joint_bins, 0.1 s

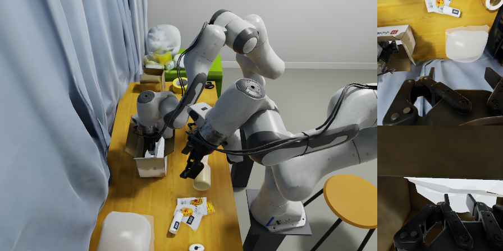R joints 47 30 -14 -114 8 143 23, 513 29 59, 2 -1 -100, -6 100 -1, 36. L joints 1 -63 7 -160 4 126 5, 347 355 401, 47 1 -88, 1 100 2, 87. Camera 319 837 1084, 2 -69 -72, -100 -3 0

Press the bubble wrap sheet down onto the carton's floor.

128 128 128 127 128 128 128 103 128 128 128 128 128 128 128 255
